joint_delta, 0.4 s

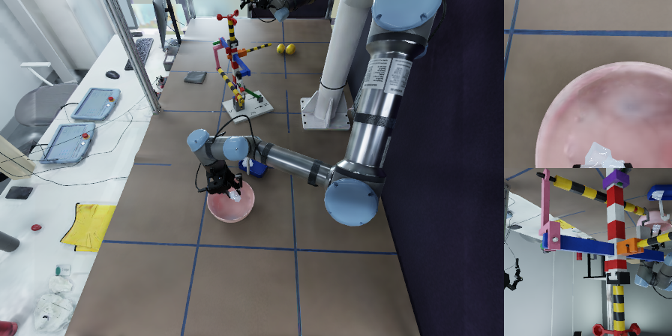R joints 51 -85 121 -9 107 -149, 446 -220 479, 47 86 -22, -88 48 1, 44. L joints -64 -100 -96 -73 -133 -117, 466 613 121, -32 11 -94, 94 18 -30, 40. Camera 360 1117 1016, 3 -58 -82, -100 -4 -2

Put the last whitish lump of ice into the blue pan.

R500500500500500500501 L442479419654504579460
